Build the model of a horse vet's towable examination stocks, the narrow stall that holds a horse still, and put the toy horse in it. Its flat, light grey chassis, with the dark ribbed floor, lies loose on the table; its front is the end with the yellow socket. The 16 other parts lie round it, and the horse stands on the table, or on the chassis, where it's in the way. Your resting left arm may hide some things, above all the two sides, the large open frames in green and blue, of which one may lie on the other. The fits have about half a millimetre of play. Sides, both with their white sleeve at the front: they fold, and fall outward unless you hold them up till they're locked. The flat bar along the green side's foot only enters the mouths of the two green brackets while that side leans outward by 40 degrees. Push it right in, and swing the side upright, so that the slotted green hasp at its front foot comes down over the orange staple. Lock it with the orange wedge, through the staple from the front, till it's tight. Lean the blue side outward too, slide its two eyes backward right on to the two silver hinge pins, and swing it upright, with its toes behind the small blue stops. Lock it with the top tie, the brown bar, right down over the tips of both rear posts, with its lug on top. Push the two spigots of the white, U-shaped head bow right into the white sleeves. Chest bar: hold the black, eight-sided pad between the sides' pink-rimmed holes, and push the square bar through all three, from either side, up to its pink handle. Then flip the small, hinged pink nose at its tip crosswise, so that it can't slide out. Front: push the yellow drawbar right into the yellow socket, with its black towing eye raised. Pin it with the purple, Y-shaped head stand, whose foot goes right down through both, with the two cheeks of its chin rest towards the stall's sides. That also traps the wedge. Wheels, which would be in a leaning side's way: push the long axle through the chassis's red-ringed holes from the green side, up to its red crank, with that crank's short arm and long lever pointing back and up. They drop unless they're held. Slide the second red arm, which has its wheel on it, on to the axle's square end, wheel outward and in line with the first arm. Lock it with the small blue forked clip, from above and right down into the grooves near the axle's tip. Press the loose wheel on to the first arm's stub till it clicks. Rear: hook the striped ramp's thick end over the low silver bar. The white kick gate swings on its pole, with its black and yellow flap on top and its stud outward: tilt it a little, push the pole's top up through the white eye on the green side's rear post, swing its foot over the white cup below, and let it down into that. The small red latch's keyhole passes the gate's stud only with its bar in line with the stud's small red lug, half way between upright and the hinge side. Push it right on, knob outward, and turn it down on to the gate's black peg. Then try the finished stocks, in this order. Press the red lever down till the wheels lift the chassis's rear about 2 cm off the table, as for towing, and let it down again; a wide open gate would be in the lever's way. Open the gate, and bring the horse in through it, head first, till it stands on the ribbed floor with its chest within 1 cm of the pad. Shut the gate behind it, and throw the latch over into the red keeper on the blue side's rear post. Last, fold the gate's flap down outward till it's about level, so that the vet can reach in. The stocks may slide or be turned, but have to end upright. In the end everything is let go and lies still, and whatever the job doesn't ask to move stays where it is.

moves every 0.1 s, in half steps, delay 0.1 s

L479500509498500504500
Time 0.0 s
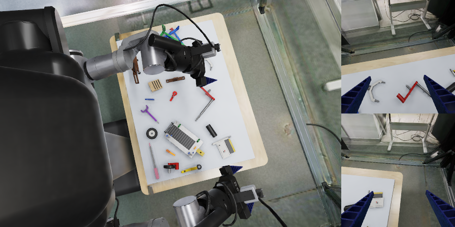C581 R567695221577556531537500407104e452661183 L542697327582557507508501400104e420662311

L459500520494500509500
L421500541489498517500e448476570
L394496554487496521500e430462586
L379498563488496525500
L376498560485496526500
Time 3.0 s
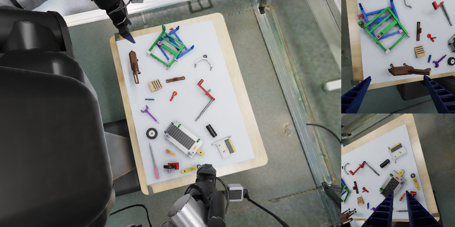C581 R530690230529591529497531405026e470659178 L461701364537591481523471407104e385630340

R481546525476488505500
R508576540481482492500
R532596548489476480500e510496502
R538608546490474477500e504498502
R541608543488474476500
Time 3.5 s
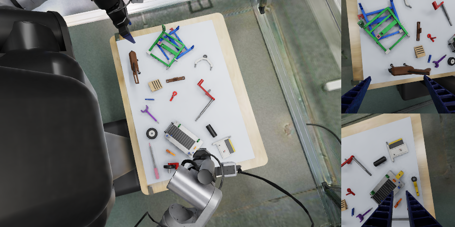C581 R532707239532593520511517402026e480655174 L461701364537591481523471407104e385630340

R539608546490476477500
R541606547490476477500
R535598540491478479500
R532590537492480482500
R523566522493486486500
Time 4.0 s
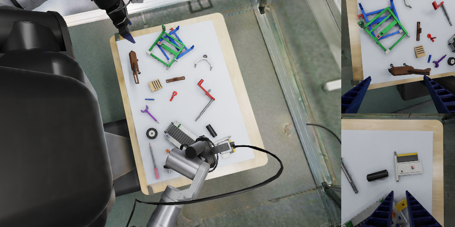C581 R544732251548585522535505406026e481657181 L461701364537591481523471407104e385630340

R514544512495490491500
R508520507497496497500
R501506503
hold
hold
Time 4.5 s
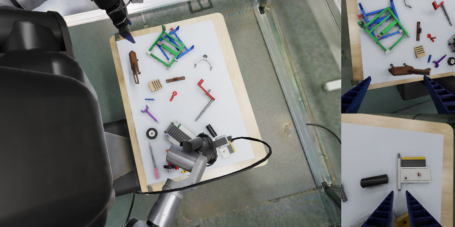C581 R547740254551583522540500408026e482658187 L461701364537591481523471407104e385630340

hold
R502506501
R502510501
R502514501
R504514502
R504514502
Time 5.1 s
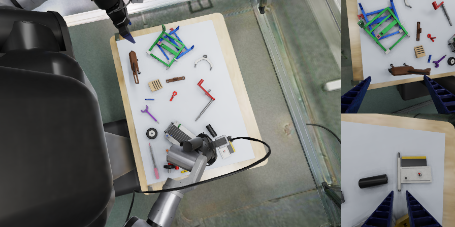C581 R547742254551583522540500408026e482658188 L461701364537591481523471407104e385630340

R502508501
R502510501e514494497
R504512502e516494498
R505514498
R503514499
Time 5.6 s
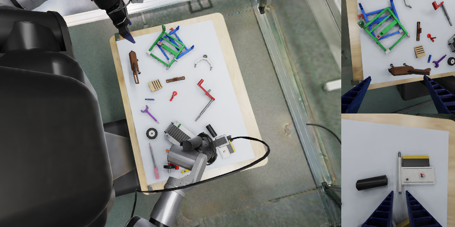C581 R548745255551583522540500408026e484657189 L461701364537591481523471407104e385630340

R501514503
R504514502
R502510501
R503506499
R502508501e514494497
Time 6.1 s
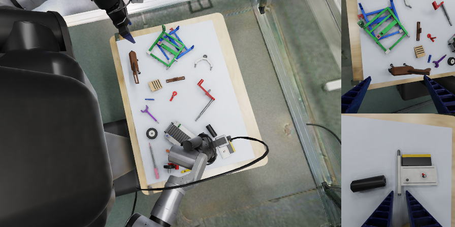C581 R548748255551583522540500408026e484657190 L461701364537591481523471407104e385630340

R502506501e514494497
R503502497
hold
hold
hold
R501500498502500501474
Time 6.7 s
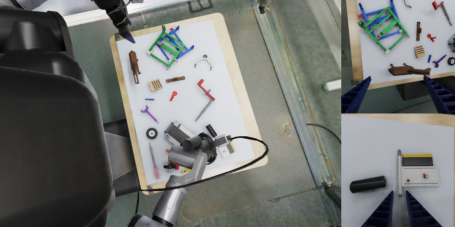C581 R548749255551583522540500408026e486656191 L461701364537591481523471407104e385630340

R501500498502502501474
R501500498501502498488
R500500500501500498493
R497500503502500501493
R497500503502500501493
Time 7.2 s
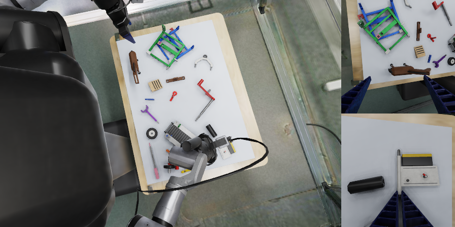C581 R548749254552583523539500408008e486656190 L461701364537591481523471407104e386630340

hold
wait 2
R499488502 L514504486497494503490
R500478500 L531510472494490504490
R500462504498496499493 L559516444491484505494
R497452507499494497493 L575522427489474506500
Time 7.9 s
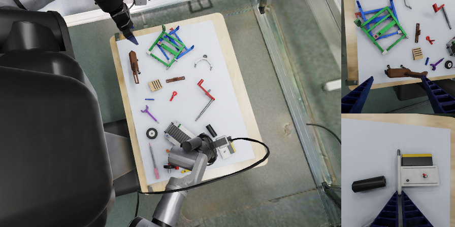C581 R548746254551583523540500408008e486656188 L465702360536591481531469410094e388633340

R485458531500478489493 L586522416487474505500
R471472544500464483493 L586524416486474507500
R463482550499460482493 L589524415486474507500
R465482548497460481493 L587522414486474507500
R466486551499458482493 L586522416486474507500
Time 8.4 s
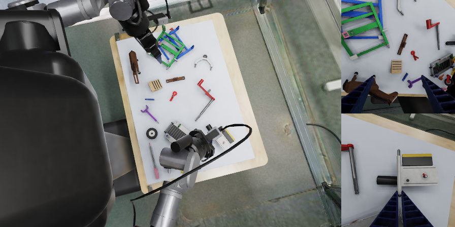C581 R543738263554577535561493421008e485656184 L485709341534592480556463426094e402645339

R467490549499458482493 L588522417486474507500
R470494546498460480493 L586524416486472507500
R467496549499460480493 L586524416486472507500
R466502547497460481493 L584524415485472509500
R469502545497460481493 L586524416485472509500
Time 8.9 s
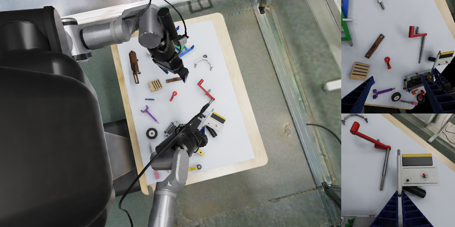C581 R534736276550568554583479449008e486655183 L507716320532592478577461449094e422657330

R472500543499462482493 L584524415486474507500
R473498541498466484493 L583524417486474507500
R478500532497472486493 L575520427488474508500e571502475
R483498530500478489493 L568518435489478506500e563494489
R491500518499484493493 L546514456494486504500
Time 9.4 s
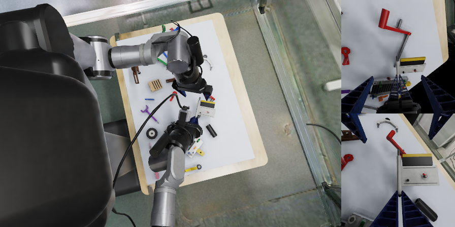C581 R527736285541563566591466476008e488655185 L527722301531592475590463476094e441661320

R492500514500490496493 L530510469496490505500
R497498507e497502503 L515504484
L507500494e505496513
Le500496517
R500498504
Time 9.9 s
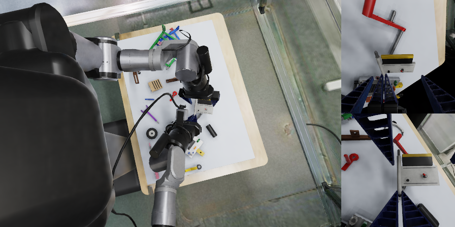C581 R526736287539562568591464482008e489655186 L532723296530592474592465482094e447660319

R498498504 L502498496
hold
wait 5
L504512495
L505524493503500499500
L503530493
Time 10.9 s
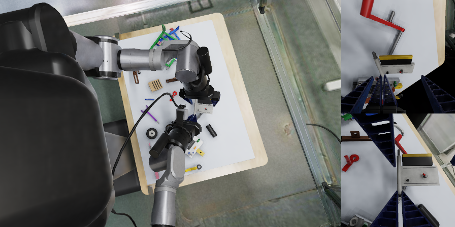C581 R526736288538562568591464481008e489655186 L533725295531592475592464482094e447660320

L504528491e508494516
L505524493e510490523
L503522497
L502512496
L499504497
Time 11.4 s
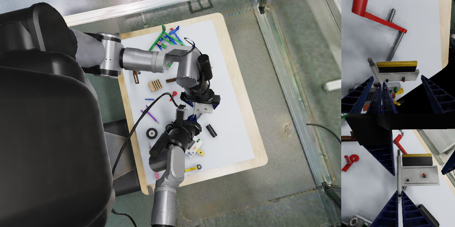C581 R526736288538562569591464481008e488655186 L534730294531592476592464482094e449659321

hold
hold
L498502499502500501460
L498502499502500501460
L498500499502500501460
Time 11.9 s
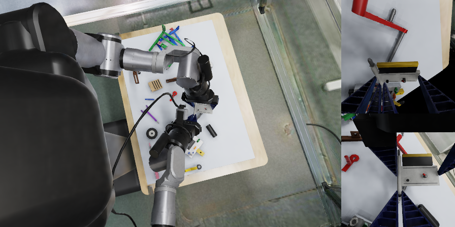C581 R526736288538562568591464481008e488655186 L534731294531592476592465482082e449659321

L498500499500500500460e503496510
L499500497500502500460e503496510
hold
hold
R499498497500500500514
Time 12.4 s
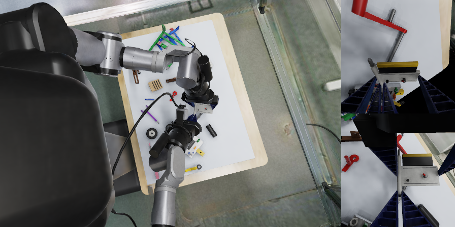C581 R526736288538562569591464481008e488655185 L534731294531592476592465481082e449658322

R498496495500500500509
R493488486500500500506
R487484473
R482480471
R482478471
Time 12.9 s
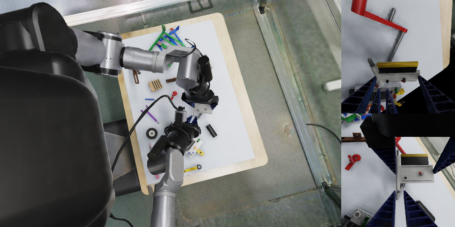C581 R524732285539562569591463481017e489654182 L534731293531592476592465481082e449658322

R488488482
R494498493
R497502497
R499504497
R500504496
R500504496
R499504497
R499504497
R500504496
R500504496
R499504497
R499504497
R500504496
R500504496
R499504497
R499504497
R500504496
R500504496
R499504497
R499504497
R500504496
R500504496
R499504497
R499504497
R500504496
R496500477498508506500 L479500498497490501490
R495496459500516511500 L457500495496480500490
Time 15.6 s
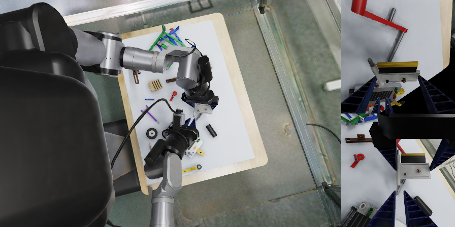C581 R522730281539562568591464480017e488653176 L534731293531592476592465482082e447659322

R490490429501528520500 L418502488490464503490
R489486405501538529500 L396498484485452505490
R487482395502544531500 L395498487481444510490e379504479
R487478395501544530500 L406496496479438513490e395494483
R484478396501544530500 L438498514480438511490
